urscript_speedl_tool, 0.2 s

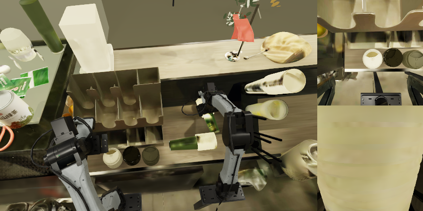R 274 900 576, 9 96 28, 96 -15 22, 79. L -275 637 266, -6 87 49, 99 2 10, 98. Camera 962, -2 82 57, 100 2 0

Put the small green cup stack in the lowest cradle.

speedl(in_tool([0.017, -0.020, -0.037, -0.14, 0.10, 1.35]), a=5) # right
rq_move(107) # right
speedl(in_tool([0.000, 0.000, 0.000, 0.00, 0.00, 0.00]), a=5) # left
rq_move(0) # left
